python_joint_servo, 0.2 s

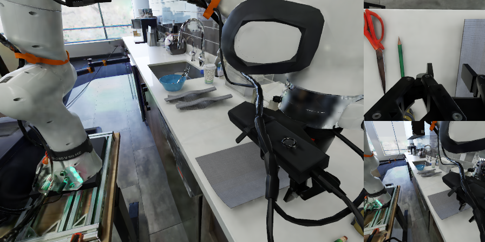R joints -9 17 -29 -108 11 124 -49, 502 -360 166, 0 0 -100, -10 99 0, 44. Camera 275 -537 475, 16 82 -55, 97 -22 -4
arm.servo_j([-0.155, 0.305, -0.507, -1.891, 0.185, 2.166, -0.859])
arm.gripper.move(0.044)

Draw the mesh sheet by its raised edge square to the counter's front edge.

arm.servo_j([-0.157, 0.311, -0.506, -1.885, 0.187, 2.165, -0.860])
